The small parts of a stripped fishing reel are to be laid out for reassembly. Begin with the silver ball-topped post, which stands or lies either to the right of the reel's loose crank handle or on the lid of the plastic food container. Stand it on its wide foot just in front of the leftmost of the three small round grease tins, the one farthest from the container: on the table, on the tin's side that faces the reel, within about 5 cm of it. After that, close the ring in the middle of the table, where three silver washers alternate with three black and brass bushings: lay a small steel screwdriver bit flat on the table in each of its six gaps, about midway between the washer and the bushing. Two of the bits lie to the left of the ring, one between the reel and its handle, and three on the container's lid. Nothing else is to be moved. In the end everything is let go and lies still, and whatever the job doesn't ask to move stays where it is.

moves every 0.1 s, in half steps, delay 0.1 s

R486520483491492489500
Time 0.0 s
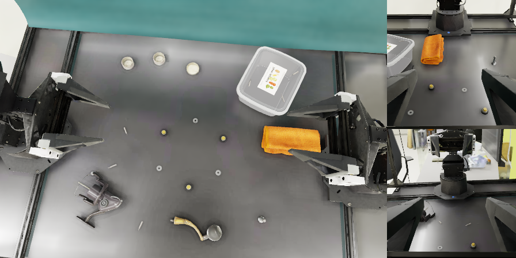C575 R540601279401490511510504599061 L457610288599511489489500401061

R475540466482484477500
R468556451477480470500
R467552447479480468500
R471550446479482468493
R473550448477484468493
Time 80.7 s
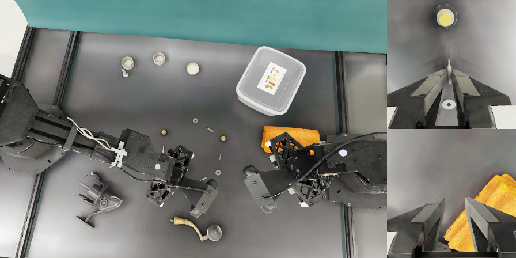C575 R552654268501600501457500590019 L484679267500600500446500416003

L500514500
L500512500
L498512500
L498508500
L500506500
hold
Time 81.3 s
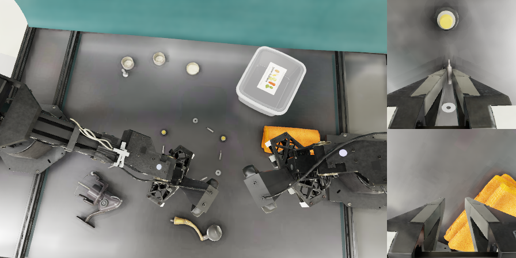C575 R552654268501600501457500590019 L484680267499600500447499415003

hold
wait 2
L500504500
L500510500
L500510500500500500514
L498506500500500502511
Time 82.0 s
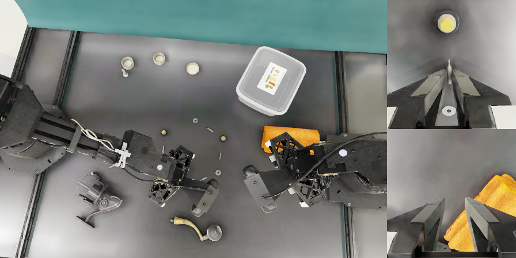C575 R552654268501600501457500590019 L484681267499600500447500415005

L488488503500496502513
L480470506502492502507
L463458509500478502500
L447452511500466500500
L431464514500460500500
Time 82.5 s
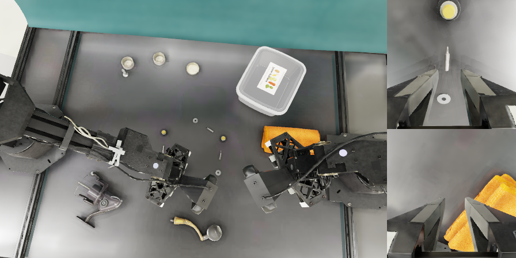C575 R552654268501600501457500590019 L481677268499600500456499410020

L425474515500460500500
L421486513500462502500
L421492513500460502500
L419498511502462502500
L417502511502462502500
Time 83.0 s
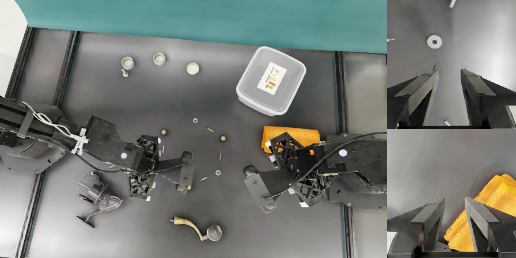C575 R552654268501600501457500590019 L467672271499600499489499401020

L416504509502462502500
L419504511500462502500
L442504507500478502500
L447508509500480502500
L445510509502480502500
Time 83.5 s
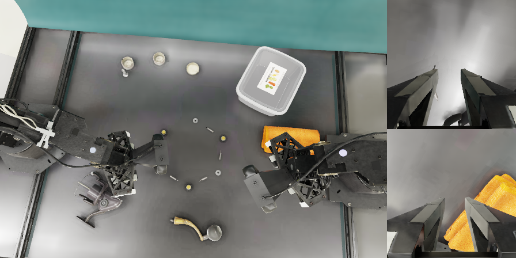C575 R552654268501600501457500590019 L453672274500600499518499402020

L442510507502478504500
L458510504502488504500
L462512505502490504500
L464514505502490504500
L464514505502492504500
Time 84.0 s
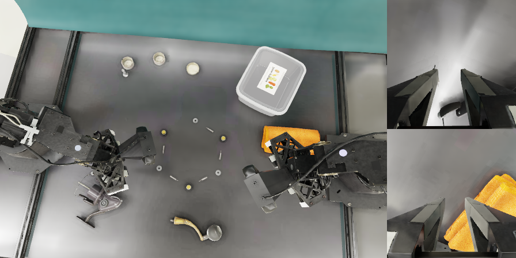C575 R552654268501600501457500590019 L447673275500600499532499405020

L466514505502494504500
L468512505502494504500
L468512505502492504500
L470514505502492504500
L474512504
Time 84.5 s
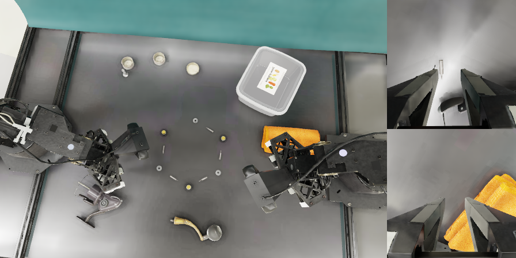C575 R552654268501600501457500590019 L443674275500600499541499409020

L478510504
L482508502
L482508502
L484508501
L484508503
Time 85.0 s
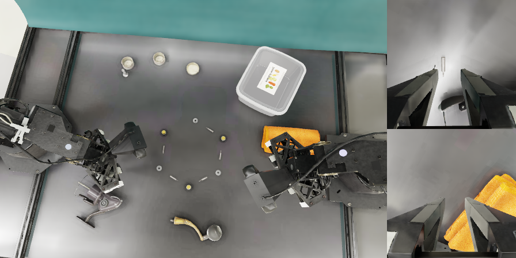C575 R552654268501600501457500590019 L442674276500600499542499409020

L488506503
L492504503
L494504501
L496502500
hold
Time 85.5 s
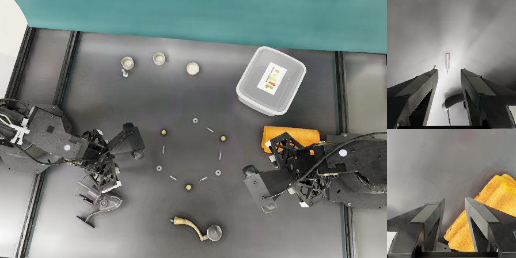C575 R552654268501600501457500590019 L440675276499600500541501409020

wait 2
L499516506
L499530512500502502500
L499532512
L501526510
L501522506
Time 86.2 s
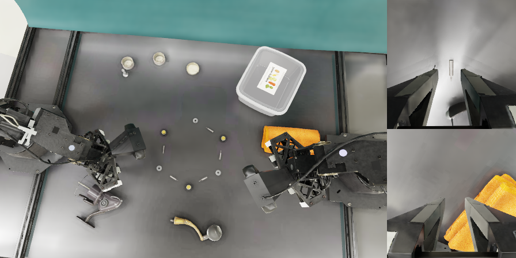C575 R552654268501600501457500590019 L440679277498600500540501408020

L500520504
L500520504
L500518504
L500516504
L500500500
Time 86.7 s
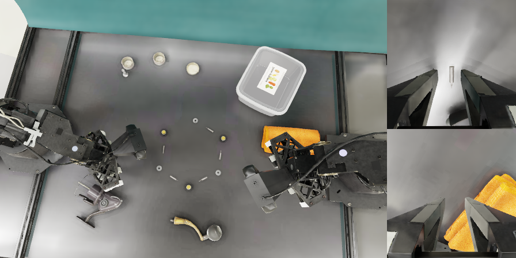C575 R552654268501600501457500590019 L440681277498600500539501408020

L500500500
L504508502
L504508502
hold
L500506502500502498500
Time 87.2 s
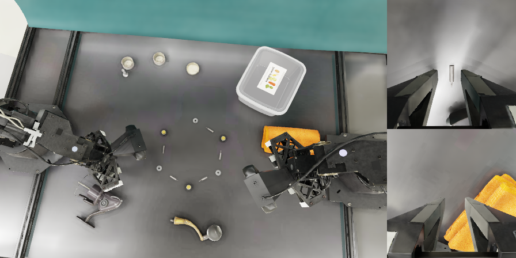C575 R552654268501600501457500590019 L440681277498600500539501408020

L500508502500504498500
L500508502
L500506502
L498506502500502500480
L498506502500500500480
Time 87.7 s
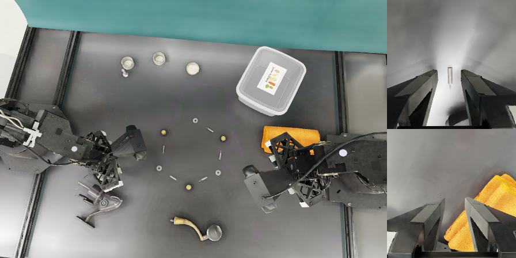C575 R552654268501600501457500590019 L440681277500600500538500408015

L496504502500500502491
L496504504
L496504502
L496504502
L500490502
L502478502
L510458503
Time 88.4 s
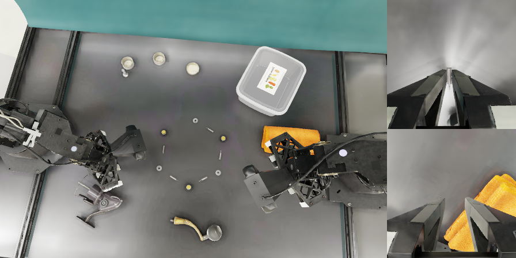C575 R552654268501600501457500590019 L439681277498600501538501407003

L520440504
L524452502497500494498
L520470500497500494498
L518484498497500494498
L516488497
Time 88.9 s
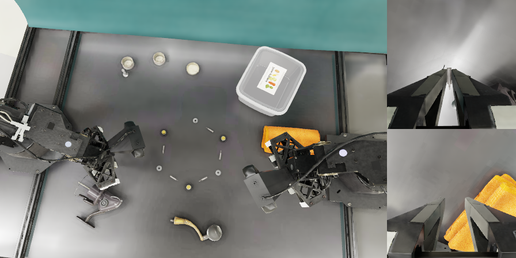C575 R552654268501600501457500590019 L439675278496600501537502407003

L518488498499498494498
L518488496499498494498
L512490499
L508494499
L504496500
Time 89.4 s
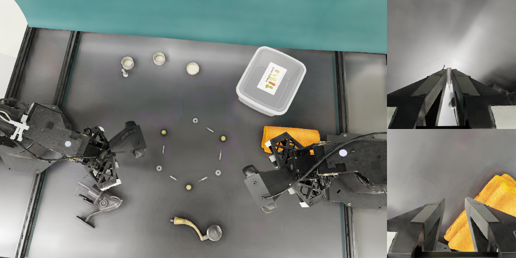C575 R552654268501600501457500590019 L441673277498600500537501407003

hold
hold
hold
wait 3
L523500514500500500508
L547500528
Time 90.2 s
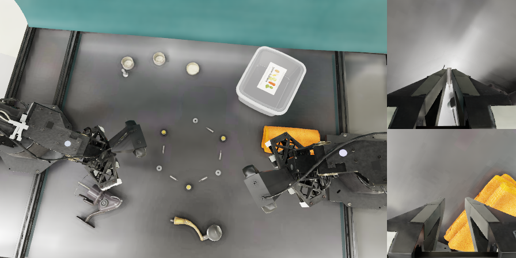C575 R552654268501600501457500590019 L442673278499600500538501407003

L564502541
L568504544
L568504544
L568504544
L570502544
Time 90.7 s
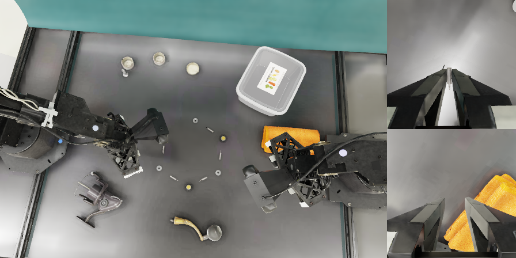C575 R552654268501600501457500590019 L456672286499600500538500408003

L570504544
L570502544
L570502544
L570504544
L570506544
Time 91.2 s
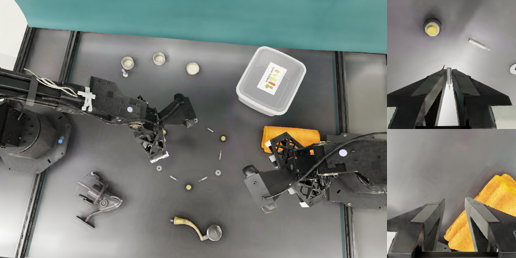C575 R552654268501600501457500590019 L472673295499600500538500408003

L545504530
L538508525
L540512523
L542512524
L528508520
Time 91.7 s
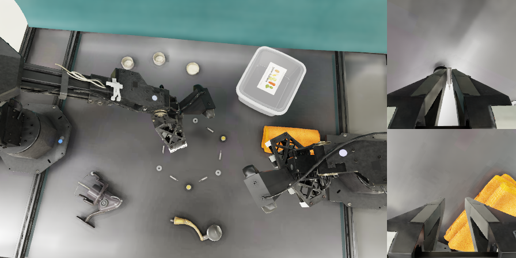C575 R552654268501600501457500590019 L482674301499600500538500408003

L521512514
L517514511
L517516511
L517512511
L515512511
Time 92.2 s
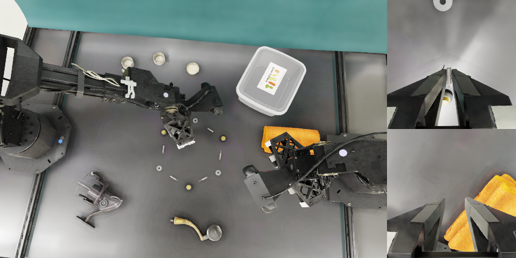C575 R552654268501600501457500590019 L486677303498600500539501408003

L513512511
L513512509
L513510509
L509504507
L506500503
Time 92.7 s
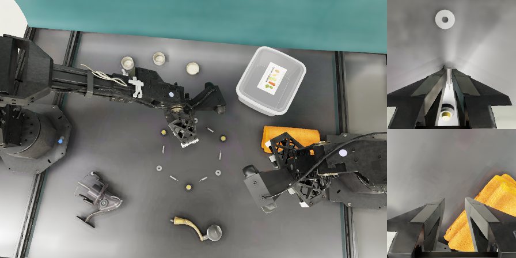C575 R552654268501600501457500590019 L488680305498600500539501408003

L504498504
L504498504
L502500504
hold
hold
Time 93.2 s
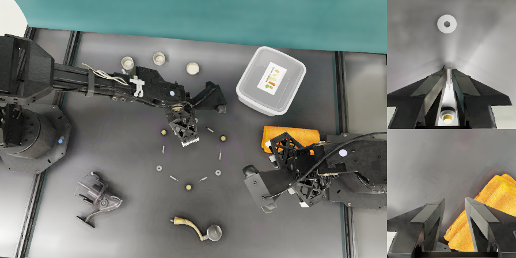C575 R552654268501600501457500590019 L489680305499600500538500408003

hold
L500504500
L502508500
L500508498500498500514
L500508498500498500511
L496484498500500500513
L494464497498500500506
L478438496
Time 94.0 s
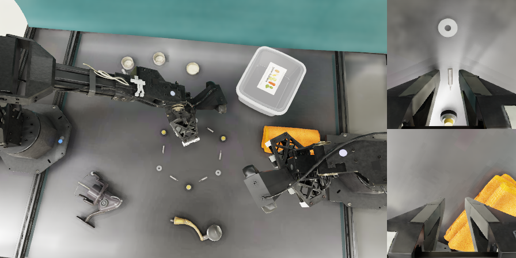C575 R552654268501600501457500590019 L489680306498600500538501408018

L461418495
L441424495
L427442492
L419456493
L417462493
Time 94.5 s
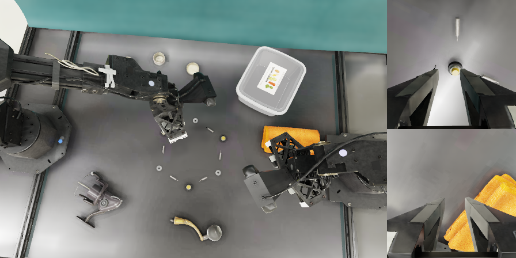C575 R552654268501600501457500590019 L480667305500600499538500408019

L415466491
L413470491
L441482495
L445486495
L443488495
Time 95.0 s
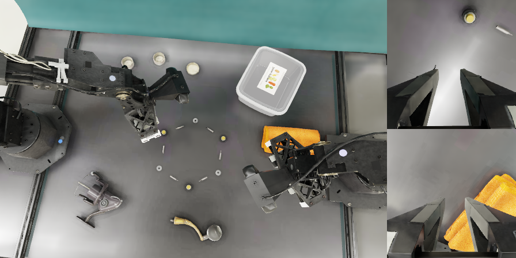C575 R552654268501600501457500590019 L466659304501600500538499408019

L443486493
L459494495
L466498497
L464500497
L466498497
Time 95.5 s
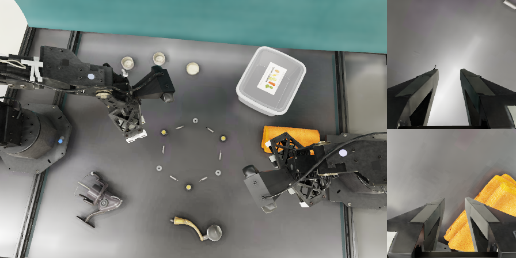C575 R552654268501600501457500590019 L459656303501600500538499408019

L468498497
L470500497
L472502496
L474502498
L474502498
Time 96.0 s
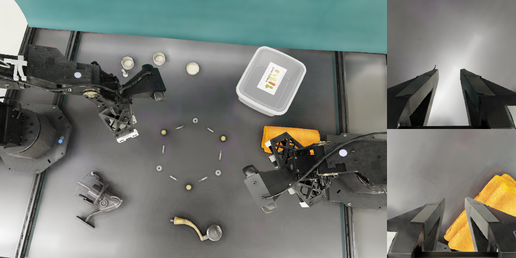C575 R552654268501600501457500590019 L455654303501600500538499408019

L478504498
L484506497
L488508499
L490508499
L488508499
L488508499
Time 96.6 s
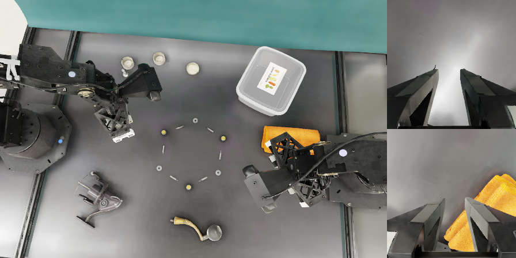C575 R552654268501600501457500590019 L453654303501600500538499408019

L490508497
L496504498
hold
hold
hold
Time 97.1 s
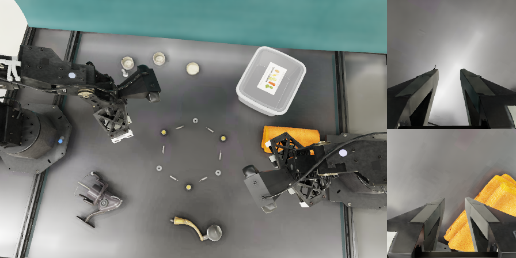C575 R552654268501600501457500590019 L452655303499600499538500408019

hold
hold
hold
hold
hold
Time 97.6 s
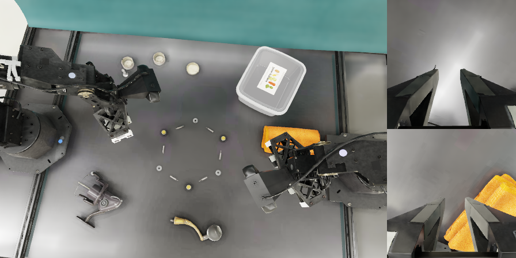C575 R552654268501600501457500590019 L452655302499600499538500408019

hold
hold
hold
hold
hold
